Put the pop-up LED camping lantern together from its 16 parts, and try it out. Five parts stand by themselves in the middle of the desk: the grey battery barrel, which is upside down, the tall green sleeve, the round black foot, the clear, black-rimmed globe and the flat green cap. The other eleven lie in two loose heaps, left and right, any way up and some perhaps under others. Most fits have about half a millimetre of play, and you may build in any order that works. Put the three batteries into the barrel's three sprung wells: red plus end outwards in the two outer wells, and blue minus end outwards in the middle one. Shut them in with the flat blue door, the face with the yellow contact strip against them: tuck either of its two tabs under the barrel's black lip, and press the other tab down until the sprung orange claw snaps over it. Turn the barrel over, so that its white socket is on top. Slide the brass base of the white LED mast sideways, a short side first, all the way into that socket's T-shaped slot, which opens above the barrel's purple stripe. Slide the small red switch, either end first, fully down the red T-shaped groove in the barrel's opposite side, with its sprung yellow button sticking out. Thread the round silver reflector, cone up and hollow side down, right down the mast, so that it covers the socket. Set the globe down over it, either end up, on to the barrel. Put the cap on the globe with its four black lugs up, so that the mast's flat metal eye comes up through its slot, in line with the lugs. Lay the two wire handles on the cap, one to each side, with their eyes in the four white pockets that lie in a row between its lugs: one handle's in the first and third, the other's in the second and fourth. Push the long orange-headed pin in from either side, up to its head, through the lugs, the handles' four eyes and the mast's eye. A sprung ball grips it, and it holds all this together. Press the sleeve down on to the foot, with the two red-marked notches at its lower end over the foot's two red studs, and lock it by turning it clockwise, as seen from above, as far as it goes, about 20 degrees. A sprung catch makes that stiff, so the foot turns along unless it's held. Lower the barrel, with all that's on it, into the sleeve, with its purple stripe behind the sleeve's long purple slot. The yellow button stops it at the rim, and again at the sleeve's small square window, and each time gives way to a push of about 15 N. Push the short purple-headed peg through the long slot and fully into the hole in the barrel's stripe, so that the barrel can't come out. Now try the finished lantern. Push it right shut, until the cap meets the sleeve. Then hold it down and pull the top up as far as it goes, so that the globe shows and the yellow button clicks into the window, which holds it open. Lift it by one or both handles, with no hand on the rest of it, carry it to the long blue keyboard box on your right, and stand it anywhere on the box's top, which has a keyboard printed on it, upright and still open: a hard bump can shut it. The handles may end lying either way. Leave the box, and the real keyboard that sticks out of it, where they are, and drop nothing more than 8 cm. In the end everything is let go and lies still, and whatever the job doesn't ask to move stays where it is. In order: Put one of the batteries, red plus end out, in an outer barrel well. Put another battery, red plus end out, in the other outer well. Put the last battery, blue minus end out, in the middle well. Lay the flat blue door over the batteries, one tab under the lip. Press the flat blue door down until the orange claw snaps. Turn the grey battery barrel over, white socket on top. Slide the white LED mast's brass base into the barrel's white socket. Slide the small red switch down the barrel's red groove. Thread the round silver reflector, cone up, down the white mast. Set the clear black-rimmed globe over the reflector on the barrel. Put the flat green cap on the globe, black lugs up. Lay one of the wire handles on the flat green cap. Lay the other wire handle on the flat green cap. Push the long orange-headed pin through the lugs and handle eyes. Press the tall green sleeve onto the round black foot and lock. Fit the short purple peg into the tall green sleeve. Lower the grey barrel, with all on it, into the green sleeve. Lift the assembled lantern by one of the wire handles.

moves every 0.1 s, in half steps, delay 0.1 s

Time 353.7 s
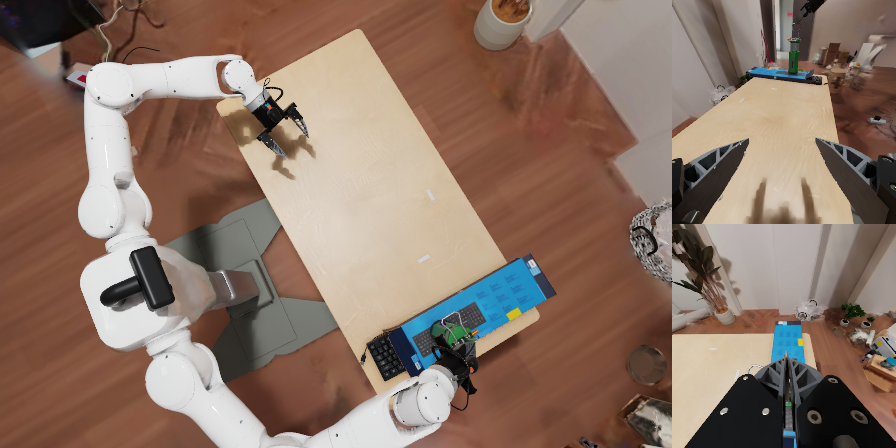C581 R590771219564565540553500415003e478733159 L473802353563550441432499427082e369733362

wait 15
R500504500
R502508501
R500512500
R498516499
R497516501
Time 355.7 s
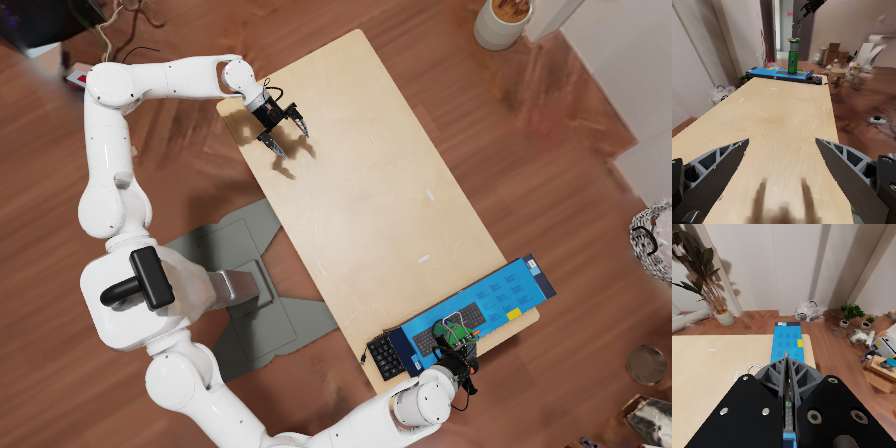C581 R591771218565564541553500415003e478733159 L473802353563550441432499427082e369733362

R498518499
R498516499
R498516499
R498516499
